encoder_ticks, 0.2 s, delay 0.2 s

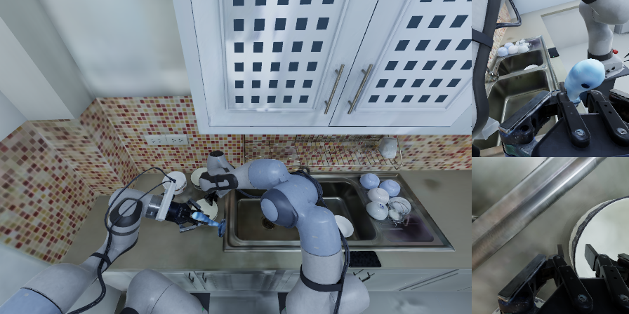R joints 15 37 24 -98 -2 129 -16, 506 163 68, -19 13 -97, -77 59 23, 38. L joints -29 -58 54 -162 -25 104 -64, 264 148 335, -9 -93 -36, -97 16 -16, 25. Camera -103 11 1077, 69 1 -72, 0 -100 -2
2220,2470,2321,930,2020,3516,1865,38,1721,1387,2662,208,1766,3236,1324,25

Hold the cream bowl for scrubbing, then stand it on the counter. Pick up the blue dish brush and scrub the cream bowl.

2217,2463,2323,930,2026,3512,1860,38,1719,1387,2662,208,1766,3236,1324,0
